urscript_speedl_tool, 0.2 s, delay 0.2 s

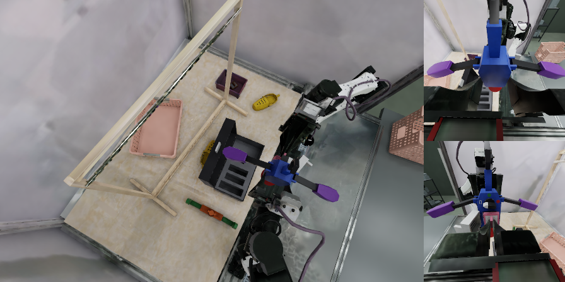R 208 587 149, -48 -22 -85, -87 -1 49, 6. L 175 589 72, 40 8 91, 92 -1 -40, 62. Camera 1007, 0 95 31, 100 0 0

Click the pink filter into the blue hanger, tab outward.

speedl(in_tool([0.002, 0.005, -0.002, 0.00, 0.00, 0.00]), a=5) # right
rq_move(255) # right
speedl(in_tool([0.000, 0.000, 0.000, 0.00, 0.00, 0.00]), a=5) # left
rq_move(193) # left
